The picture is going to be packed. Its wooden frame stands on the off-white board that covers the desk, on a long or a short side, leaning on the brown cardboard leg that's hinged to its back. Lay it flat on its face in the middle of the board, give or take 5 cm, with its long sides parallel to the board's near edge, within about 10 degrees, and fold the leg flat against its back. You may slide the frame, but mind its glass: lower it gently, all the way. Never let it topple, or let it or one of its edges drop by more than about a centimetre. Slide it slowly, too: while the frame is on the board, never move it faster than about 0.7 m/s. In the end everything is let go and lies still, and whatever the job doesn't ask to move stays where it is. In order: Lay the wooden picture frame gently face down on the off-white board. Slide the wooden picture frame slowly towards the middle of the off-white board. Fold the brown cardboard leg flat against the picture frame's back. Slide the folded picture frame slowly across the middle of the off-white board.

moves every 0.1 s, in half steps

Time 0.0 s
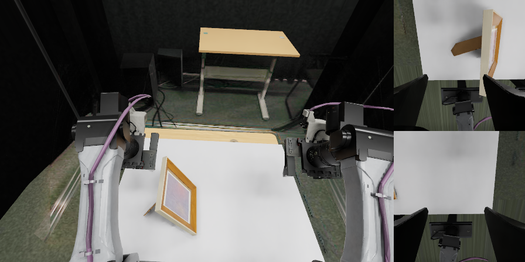C545 R583625327504587548600501491087 L463624332502588547600499496087

R518500495500508500500 L506504503510496493500
R536500492500516500500 L512508505519490485500
R566500480500528500500 L530514504540480465490
R585500472500536500500 L546514498559474445490
R576502473500532500500 L560522481561478433487
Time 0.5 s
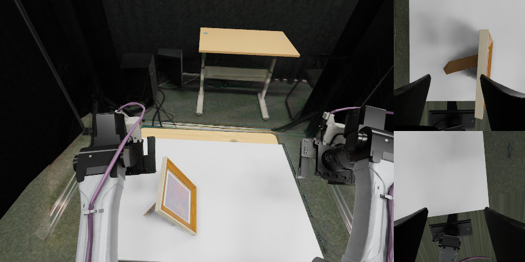C545 R594625324512587547597501474087 L465630336507572569599487504076

R556502477500524500500 L571530471559486427493
R529502487500512500500 L561530474539494438494
R513500495 L551524477521500450500
R504498498 L535506488510502467500
L522496495505504479500
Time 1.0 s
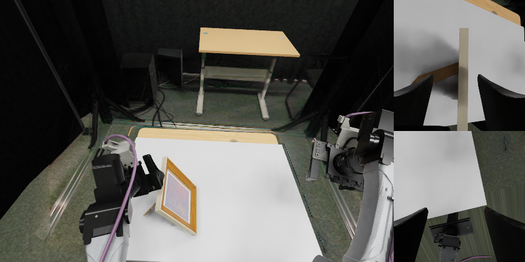C545 R599625322515588546594501467087 L473636332520550584591458503069

L512490498505502488500
L508486498505502493500
L505488497503502494500
L505488497504502495500
L504490498504502495500
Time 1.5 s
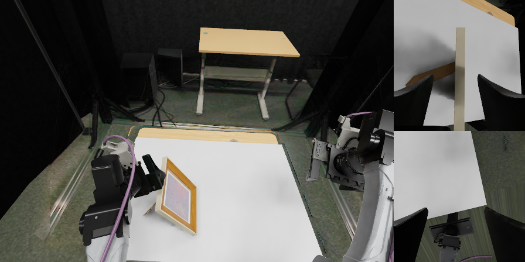C545 R599625321515588546594501467087 L474636332522548585589455502069

L504492498
L503496501
hold
hold
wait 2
L509520509
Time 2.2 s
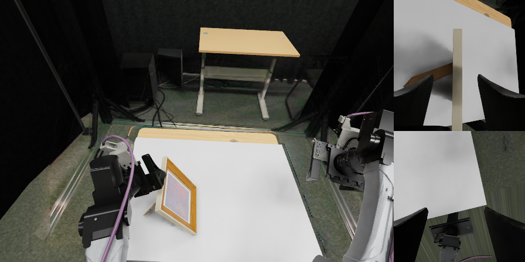C545 R599625321515588546594501467087 L475635332523546586589454501069

L519538515
L527558517496498500487
L528562519496496500487
L523556517496492502483
L517552516496490502490
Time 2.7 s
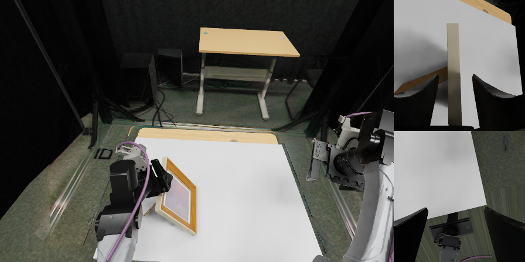C545 R599625321515588546594501467087 L482645336527545585588453497050

L506534511496490502476
L497520506495492503481
L493508504497492504489
L495506503499494503500
L496504502
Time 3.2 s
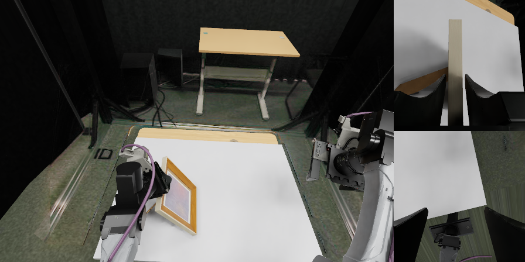C545 R599625321515588546594501467087 L482648337524546585588453500029

L498506501
L498504501499498503471
L498502501499498503471
L498502501498500501483
L498502501498500501483
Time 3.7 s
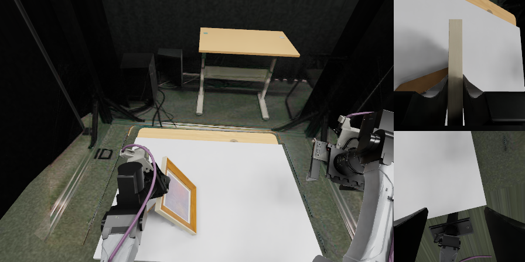C545 R599625321515588546594501467087 L482648337523546586589454501018

L500488500498500501483
L500474500
L500452500
L501432502
L502434508509502500490
L503440510513502500490
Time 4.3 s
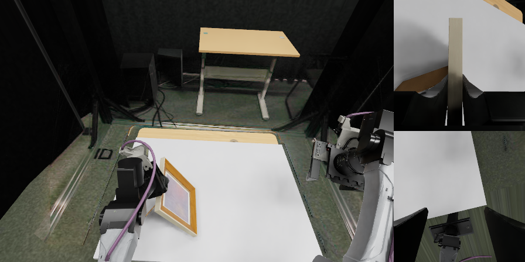C545 R599625321515588546594501467087 L481647336521553582589455507018

L505444509515504499490
L507442508515504499490
L507442510515504499490
L507442510517504498490
L507452508515504499490
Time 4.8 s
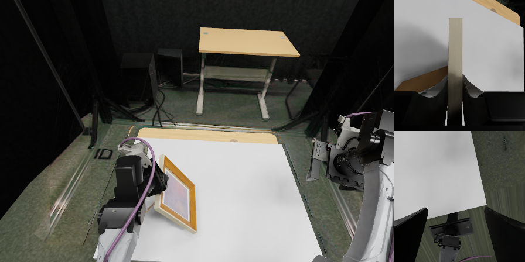C545 R599625321515588546594501467087 L481644337520551584589455505018

L506468503510504497490
L507480501506504499490
L506486499505504497490
L504490500
L504494498
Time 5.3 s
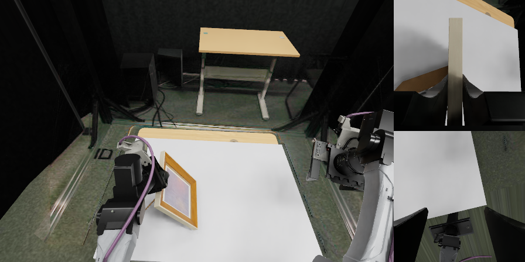C545 R599625321515588546594501467087 L482641337522548585589455502018

hold
hold
L507494510500498509490
L516488521501498518490
L532480542498496535490
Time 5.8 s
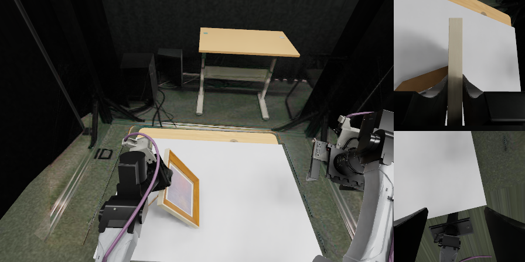C545 R599625321515588546594501467087 L486637339524547585591458498018

L533482557498490551490
L541492576499486569490
L539498588502480583490
L535512595502476592490
L528522594504474596490
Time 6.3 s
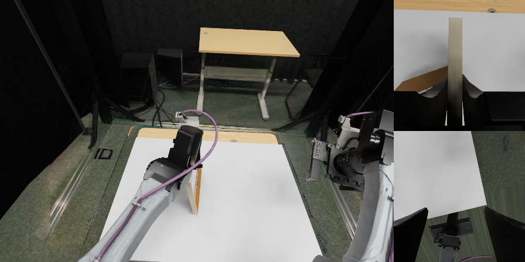C545 R599625321515588546594501467087 L504634352512553584599490492018

L514530577507476589490
L505534559507478580490
L499534532508480569490
L505530518507482560490
L508534507507484555490
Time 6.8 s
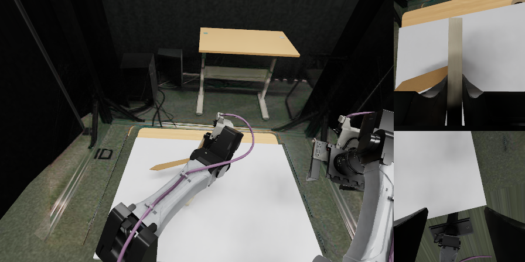C545 R599625321515588546594501467087 L517644363488552585595532494018

L512536505509484554490
L511540503507484555490
L512550501504484554490
L512558501503486555490
L512568498501486556490
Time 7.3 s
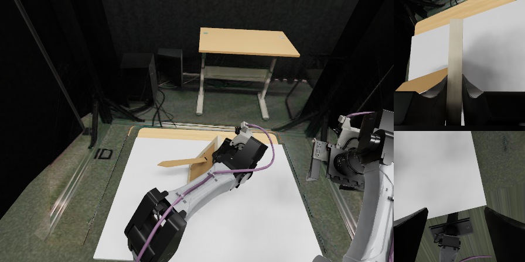C545 R599625321515588546594501467087 L528649364477543587586552497018

L514576497498486560490
L519584497497486563490
L518592495497488565490
L517598493497488565490
L516604491495490566490
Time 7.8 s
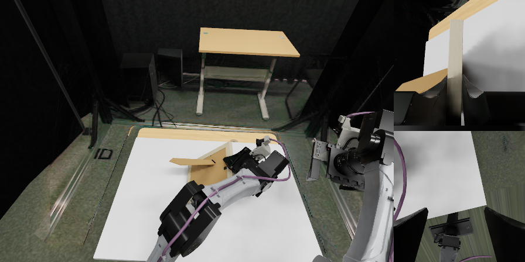C545 R599625321515588546594501467087 L540658365465533588568573499018

L513610491495490566490
L507610492495490562490
L504606491496490559490
L498590492497492549490
L493576492499494541490
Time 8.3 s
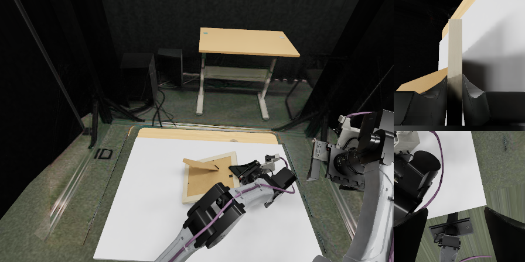C545 R599625321515588546594501467087 L546672365456522587543590499018

L486558491500494530514
L483544493498494522500
L480542493500494516515
L477536492502494512500
L476540493503494510519
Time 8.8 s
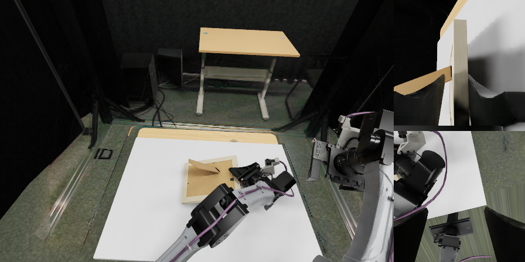C545 R599625321515588546594501467087 L547677365456522587542591498033

L470546491501494506518
L461556487499492507527
L454556486498492505517
L450554488499492503526
L444548489500492504518
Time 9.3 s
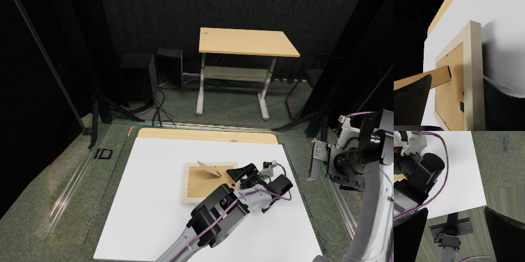C545 R599625321515588546594501467087 L548685365460528587552585497080

L450534491500490509512
L457520492502490512500
L473522492501490511500
L487522493499492507500
L506522494500492504500
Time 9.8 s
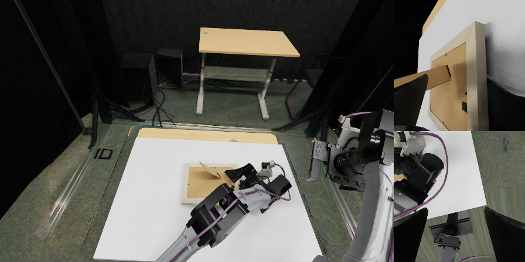C545 R599625321515588546594501467087 L548686365460530587556583497087

L518524495503492501500
L520522494505492504500
L524518489505494509500
L509518488505494513500
L494522489506494515500
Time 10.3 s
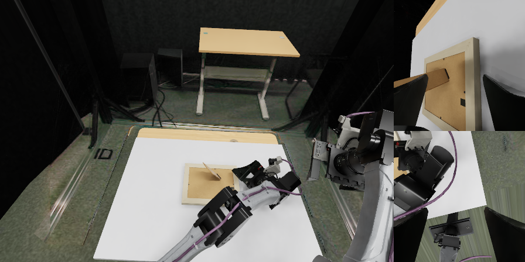C545 R599625321515588546594501467087 L556684366461533586562578498087

L478532489503494519500
L471538488501494522500
L471538488502494524500
L471538488500494525500
L476532490501496522500
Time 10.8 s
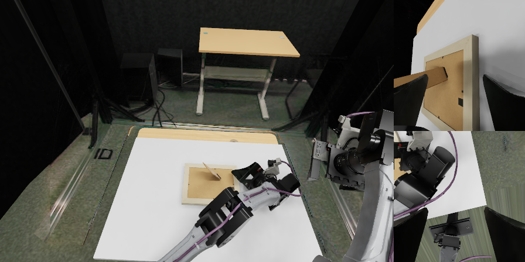C545 R599625321515588546594501467087 L555687365458530586559581500087

L485516492503498514500
L490512494499500507500
L491512496497500506500
L494514497496500505500
L496514497
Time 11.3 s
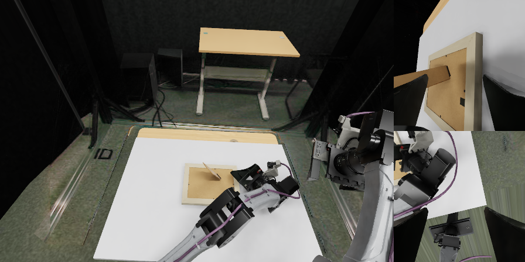C545 R599625321515588546594501467087 L554687365456527586556583503087

L497512499
L499512498
L497512499
L499512498
L500512500
L500512500
L500512500
L502512499
L502510499
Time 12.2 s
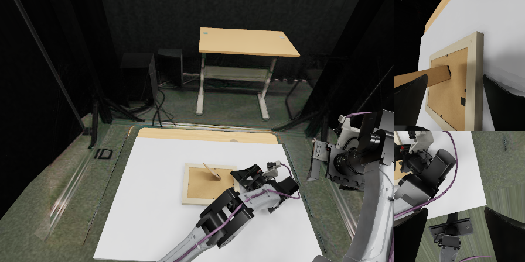C545 R599625321515588546594501467087 L553687364456525586554584503087

L502510499
L502510499
L502510499
L502510499
L502508499
L502508499
L502510499
L502508499
L502508499
L499494498494502497489
L497478499491502496489
L489456501484502491478
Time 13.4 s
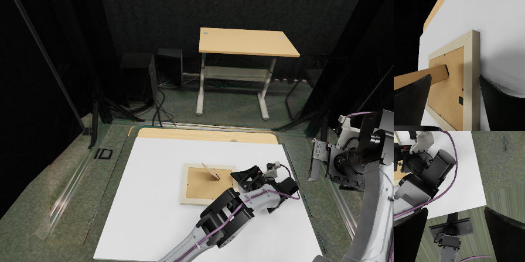C545 R599625321515588546594501467087 L553688363456529585553585498072

L483432507479500486484
L476414515473500476475
L471392527476496463483
L461374533476494460475
L456356537480496459483
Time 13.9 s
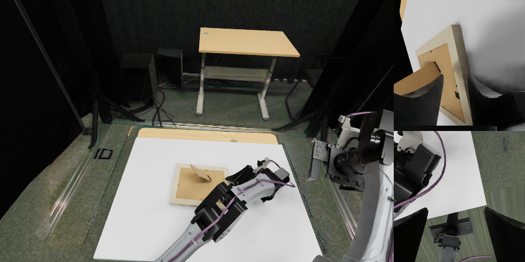C545 R599625321515588546594501467087 L546691361456554571555579474037

L450352538487498459474
L441356539490500465483
L426378524497502474479
L413402511500504484488
L404428486508504489500
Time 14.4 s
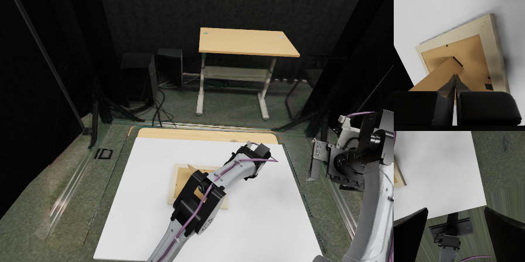C545 R599625321515588546594501467087 L532680364463573558568563464000

L401440469514504492500
L404458461516504496500
L411474466519502497500
L421496476517500498500
L431508482517500498500
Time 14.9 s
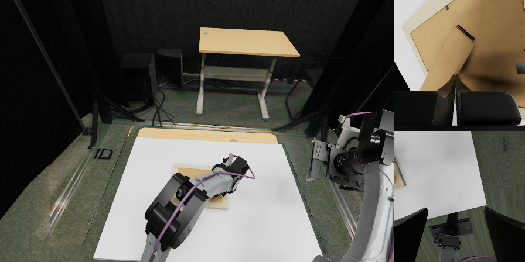C545 R599625321515588546594501467087 L513690353466575557569561461000

L452496496518500499500
L466484505518500499500
L471496504512498501500
L470510503508496502500
L470510500504496503500
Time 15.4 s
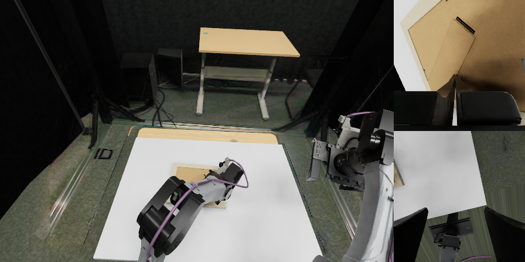C545 R599625321515588546594501467087 L510692353468570564570563465000

L474512498
L475512495
L477512494
L483490484498496501514
L488470473498496501513
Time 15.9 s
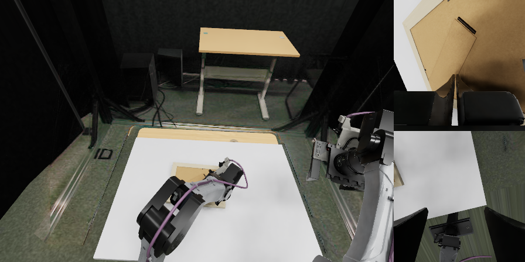C545 R599625321515588546594501467087 L509691353466569564568565466007

L494446464499496498525
L512430464502496492516
L528410471509498486524
L541390483517498482516
L543382495523498479517
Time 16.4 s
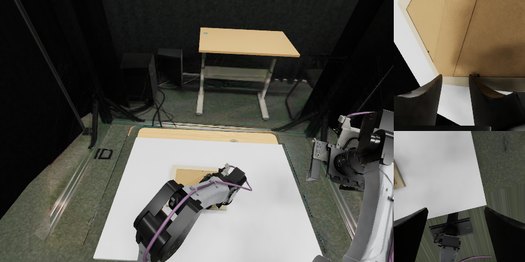C545 R599625321515588546594501467087 L507687341461575554564564457043

L540380506529496478509
L530396518531496481505
L522410524532496483500
L516420525528498485500
L514422526527498488500
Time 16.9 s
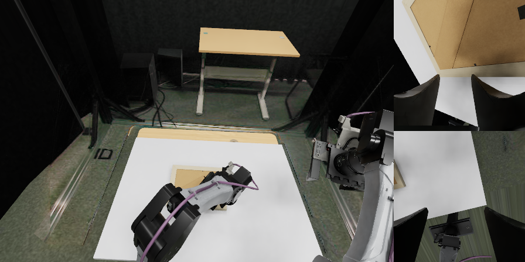C545 R599625321515588546594501467087 L510683339463575554566562458049

L512422526527498488500
L514422526527498488500
L510428522526498488500
L505446518521498493500
L499470510512498498500
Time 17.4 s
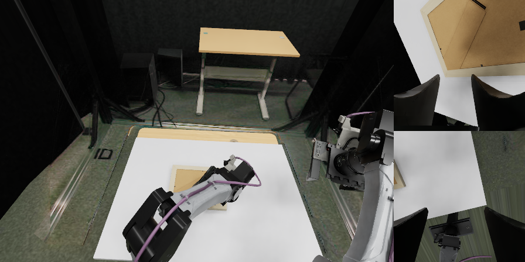C545 R599625321515588546594501467087 L512674342466572561570563465049

L499488507
L499498503
hold
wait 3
L496502502497496495500
L491502505495490491500
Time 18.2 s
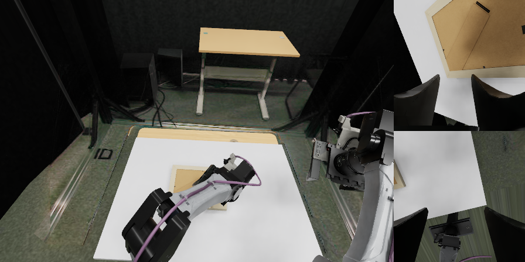C545 R599625321515588546594501467087 L512673343466570563570563467049

L477502512491474480500
L461506516487458471500
L443518521481434456508
L438530520478420446508
L440544519476408438509
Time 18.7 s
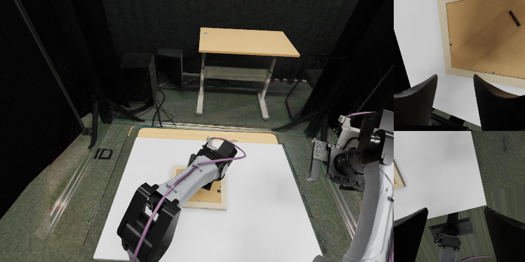C545 R599625321515588546594501467087 L500670348463581546589544494058

L446552513475404436505
L453554510477400435507
L459554508477400437505
L459554508478398439507
L460554510478396439505
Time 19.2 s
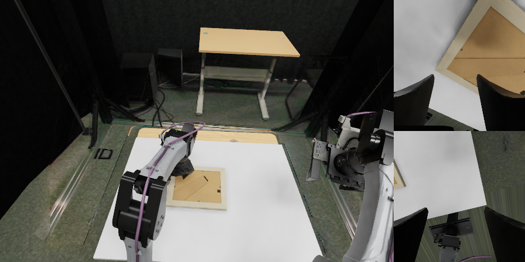C545 R599625321515588546594501467087 L486676353475595517584513553068

L458556511478394439507
L459558513479392441505
L457560512478392442507
L456560515478394442505
L465562510479410448505
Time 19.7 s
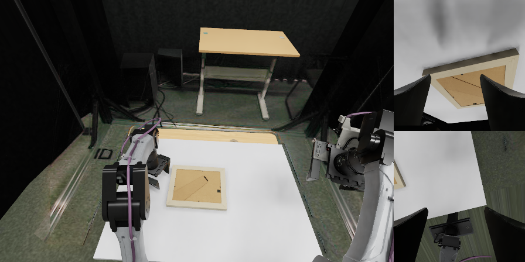C545 R599625321515588546594501467087 L473683357498600501537500593077

L476560506482426455500
L502570499485454467500
L519584485485474476500
L533580473483488482500
L539564467483494484500
